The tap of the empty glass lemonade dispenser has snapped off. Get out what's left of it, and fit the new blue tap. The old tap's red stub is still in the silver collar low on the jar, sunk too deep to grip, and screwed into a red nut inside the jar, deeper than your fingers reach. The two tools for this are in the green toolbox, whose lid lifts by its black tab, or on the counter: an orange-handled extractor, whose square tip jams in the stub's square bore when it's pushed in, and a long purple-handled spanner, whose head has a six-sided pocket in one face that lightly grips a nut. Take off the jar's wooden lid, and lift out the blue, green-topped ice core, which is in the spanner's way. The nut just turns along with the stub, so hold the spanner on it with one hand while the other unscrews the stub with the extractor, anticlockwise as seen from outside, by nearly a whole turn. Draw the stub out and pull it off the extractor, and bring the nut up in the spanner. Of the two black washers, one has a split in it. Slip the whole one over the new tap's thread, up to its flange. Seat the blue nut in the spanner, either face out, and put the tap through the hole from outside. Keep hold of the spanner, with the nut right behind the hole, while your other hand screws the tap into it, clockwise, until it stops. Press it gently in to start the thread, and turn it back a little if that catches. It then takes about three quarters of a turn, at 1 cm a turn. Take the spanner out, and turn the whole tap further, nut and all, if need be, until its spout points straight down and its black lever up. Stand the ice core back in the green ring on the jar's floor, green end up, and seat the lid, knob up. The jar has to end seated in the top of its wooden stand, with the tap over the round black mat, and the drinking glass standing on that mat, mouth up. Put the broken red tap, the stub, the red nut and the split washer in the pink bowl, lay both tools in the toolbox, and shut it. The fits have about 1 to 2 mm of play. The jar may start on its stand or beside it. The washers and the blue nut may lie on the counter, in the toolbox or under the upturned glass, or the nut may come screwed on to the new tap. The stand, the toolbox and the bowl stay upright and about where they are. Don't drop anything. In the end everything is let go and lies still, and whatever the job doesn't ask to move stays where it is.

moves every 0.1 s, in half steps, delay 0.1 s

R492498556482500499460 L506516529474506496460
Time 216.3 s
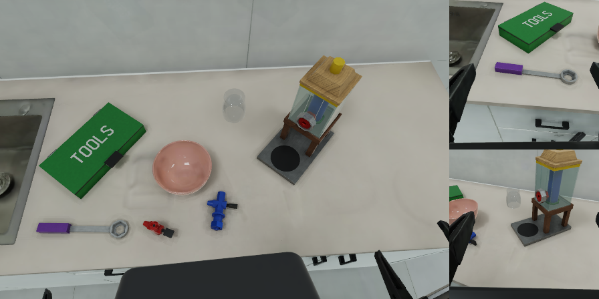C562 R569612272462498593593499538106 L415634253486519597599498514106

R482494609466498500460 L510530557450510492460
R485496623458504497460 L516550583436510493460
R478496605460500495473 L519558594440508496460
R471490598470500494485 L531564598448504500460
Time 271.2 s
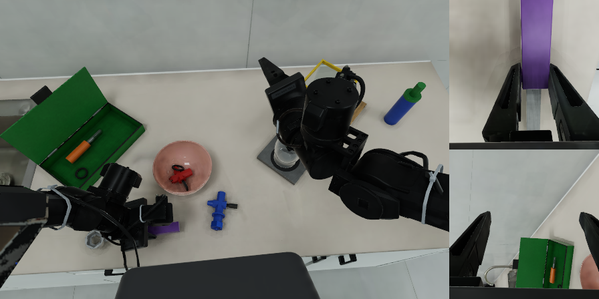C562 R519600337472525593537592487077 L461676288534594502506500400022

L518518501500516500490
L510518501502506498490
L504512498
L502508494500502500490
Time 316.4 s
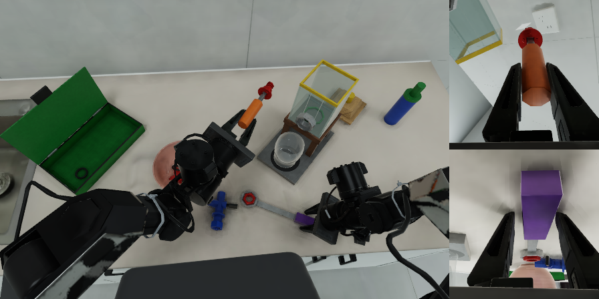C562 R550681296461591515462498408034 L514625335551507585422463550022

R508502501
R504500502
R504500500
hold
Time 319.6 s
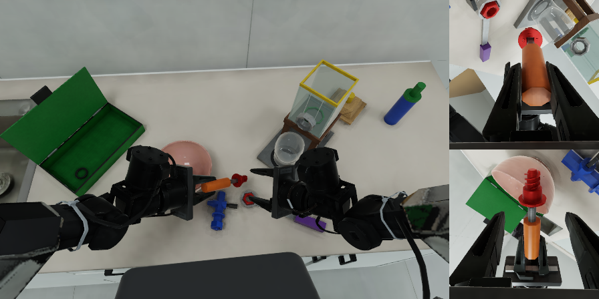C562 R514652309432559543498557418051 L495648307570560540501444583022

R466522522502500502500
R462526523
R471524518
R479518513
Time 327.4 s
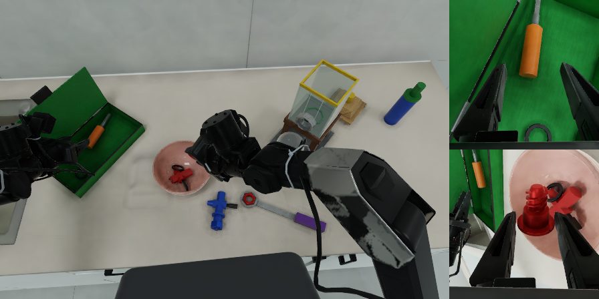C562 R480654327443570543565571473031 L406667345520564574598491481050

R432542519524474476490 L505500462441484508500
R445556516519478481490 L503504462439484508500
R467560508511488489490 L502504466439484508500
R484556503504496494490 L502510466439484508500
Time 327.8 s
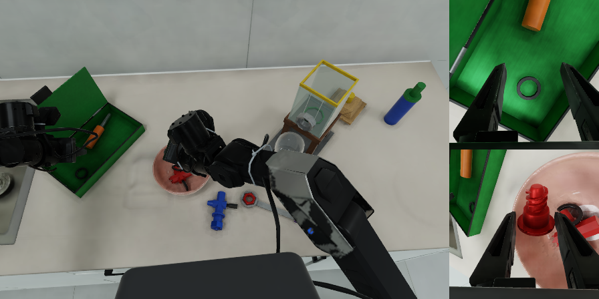C562 R468664331447572545580561498031 L405668335506593536600493501050

R496544500 L503510464439484508500
R500530502 L503508464439484508500
R502520502 L503504484466492504500
R500512500 L504502496486498501500
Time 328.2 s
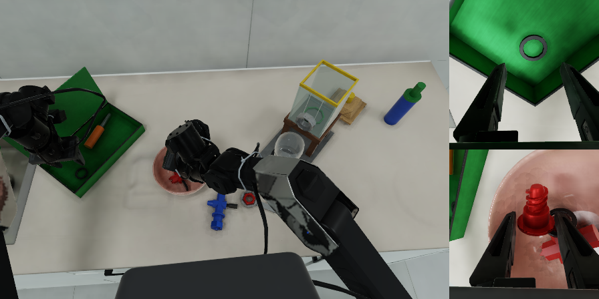C562 R467670331447572545580560499031 L404670328501600504599499513050

R502504502498500500516 L504500500
R502502502498500500516 L504496502
R502500504500502500513 L504496500
L504496500
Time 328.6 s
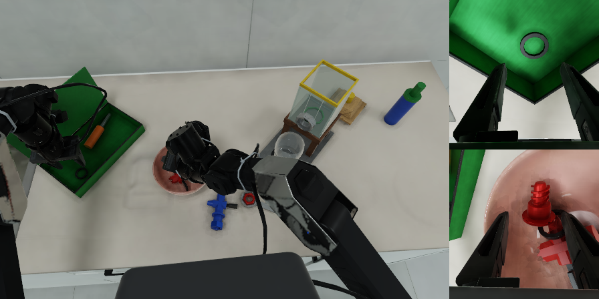C562 R467671331447572545580559499045 L404670328501600500599499514050

L504498498
L504498498
hold
hold
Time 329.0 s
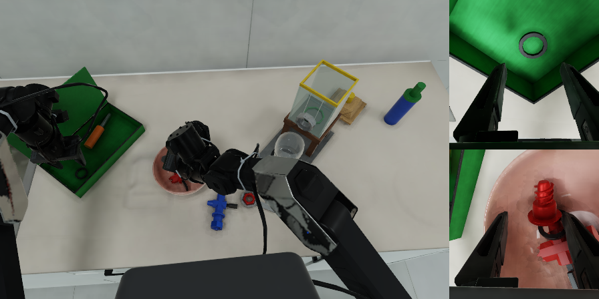C562 R467671331447572545580559499045 L405670328500600500599500513050

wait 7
L500518498502500502500
L500534496
L503548492
L503552492
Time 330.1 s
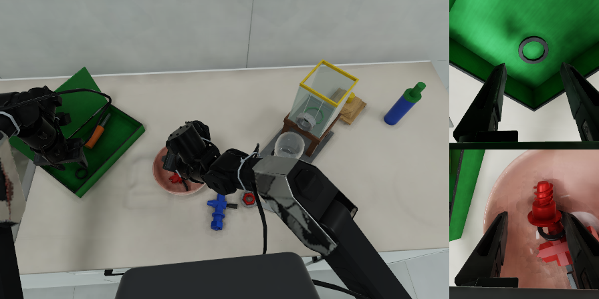C562 R467671331448572545581559499045 L405675328499600501599501513050

L500544494
L500538494
L500524498
L500518498
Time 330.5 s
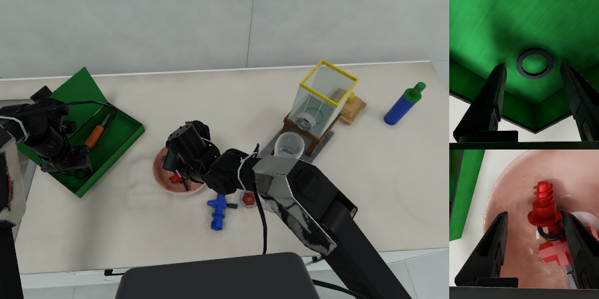C562 R467671331448572545581559499045 L405680327499600501599501513050

L500512500
L500510500
L500508500500500500471
L500506500500500500471
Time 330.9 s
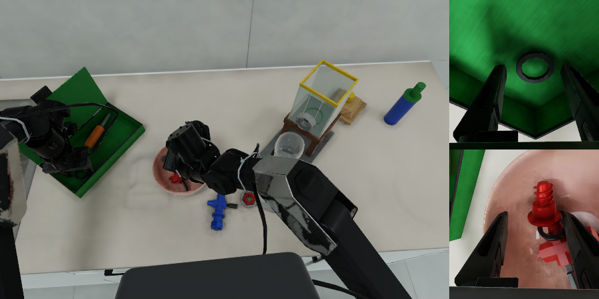C562 R467671331448572545581559499045 L405682327499600501599500513044

L496506498498500502482
L496506498498500502490
L498506498498500500490
L498506498498500500490
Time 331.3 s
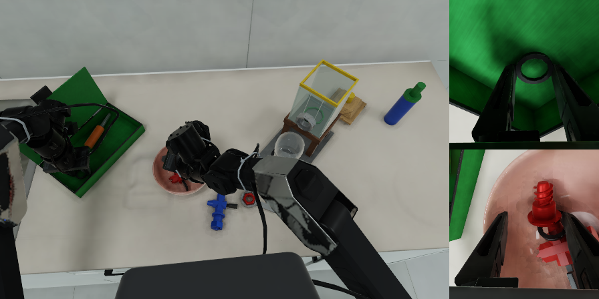C562 R467671331448572545581559499045 L405681328499600502599501513032

L498506498
L500506498
L500506498
L500506498
L500506498
L500506498
L500506498
L498506498
R507470492 L498486500
R513440485 L496468500500498500490
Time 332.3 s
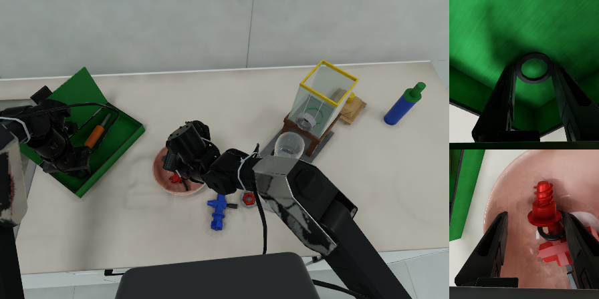C562 R468671331448573545581559498045 L405681328499600501599501513032

R524420500500504504500 L502444500
R533418516502506506500 L506424504
R546432533502510502500 L520408499508496501490
R555442546500514500500 L531404492508490501490
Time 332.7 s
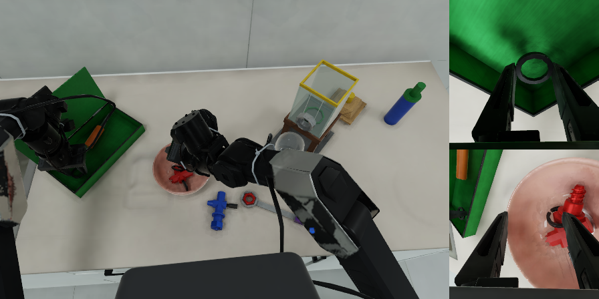C562 R474657333449572547580560496045 L406673326499600498599501516032

R558448556500516502500 L558418472506486500490
R558450560500516502500 L575434459506482500490
R537470539500510500500 L594454443504480498490
R513488513 L601468439504476498490
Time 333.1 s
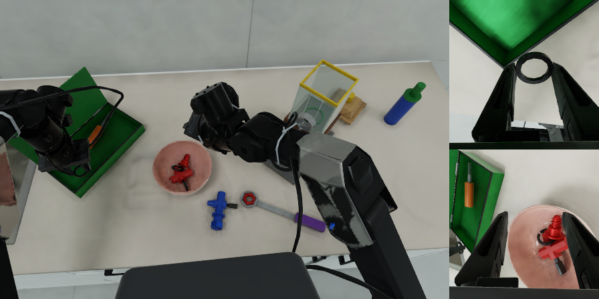C562 R484649343454572552579560488045 L417662320498600499596502528032

R498500496 L605482435502476498490
R497502492 L605488435502478498490
R495502492 L605494433502478498490
R495502492 L605496433504476498490
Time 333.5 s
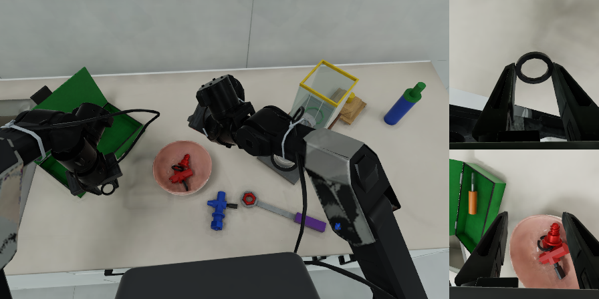C562 R485648344454571553579560487045 L439662306498600499587502550032

R496502496 L603502435504478498490
L603506435504478498490
L597520439502478498490
L594532443502482496490
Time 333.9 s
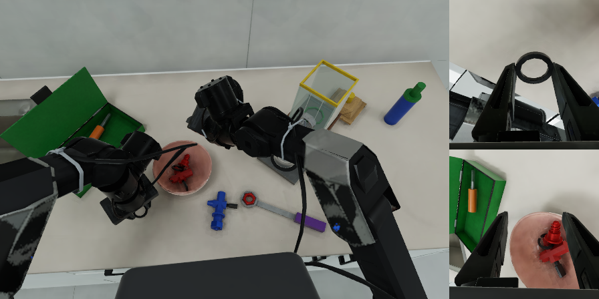C562 R484648344454572552579560488045 L458665294498600500575502567032

L571540457502486498490
L553546466500492498490
L534546478500494498490
L523548484502496498490
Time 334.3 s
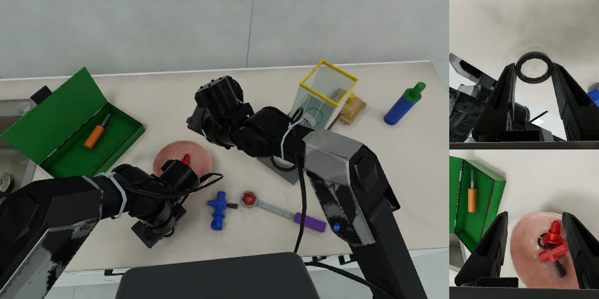C562 R484648344454572552579560488045 L469675287499600500568501573032

L513536491
L506522496
L504508502
L504500504
